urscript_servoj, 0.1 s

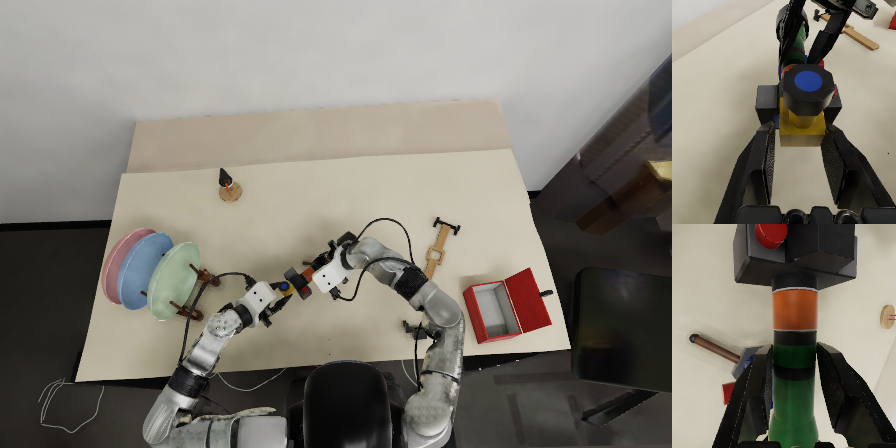R joints -84 -35 74 26 13 -8 50, 349 38 110, 15 59 -79, 66 53 53, 30. L joints -8 70 -4 -28 -52 27 -26, 284 121 129, 57 -68 -46, -78 -62 -6, 28. Camera 29 24 1023, 43 -3 -90, -3 -100 1
servoj([-1.4617, -0.6026, 1.2869, 0.4610, 0.2220, -0.1470, 0.8755]) # right
rq_move(165) # right
servoj([-0.1350, 1.2249, -0.0728, -0.4823, -0.9122, 0.4732, -0.4594]) # left
rq_move(170) # left

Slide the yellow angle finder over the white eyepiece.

servoj([-1.4625, -0.6024, 1.2853, 0.4599, 0.2214, -0.1464, 0.8765]) # right
rq_move(98) # right
servoj([-0.1369, 1.2276, -0.0720, -0.4860, -0.9168, 0.4870, -0.4581]) # left
rq_move(255) # left
